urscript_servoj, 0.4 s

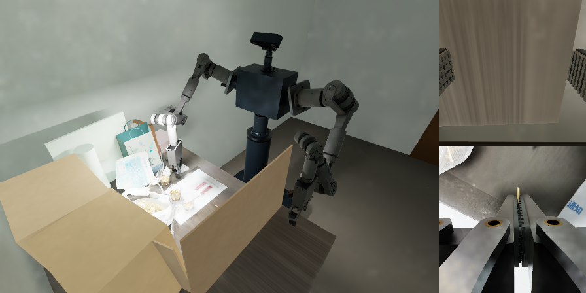R joints -44 95 84 -79 20 116 92, 488 -148 15, 1 0 -100, -86 -51 -1, 1. L joints 45 87 -95 -108 -31 148 55, 365 449 78, -4 3 -100, -100 1 4, 81. Camera 969 581 779, -61 -55 -56, -67 74 0
servoj([-0.7641, 1.6632, 1.4678, -1.3768, 0.3561, 2.0294, 1.6001]) # right
rq_move(253) # right
servoj([0.7927, 1.5231, -1.6577, -1.8882, -0.5457, 2.5881, 0.9644]) # left
rq_move(0) # left

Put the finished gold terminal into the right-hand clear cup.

servoj([-0.7716, 1.6702, 1.4712, -1.3921, 0.3466, 2.0389, 1.6264]) # right
rq_move(255) # right
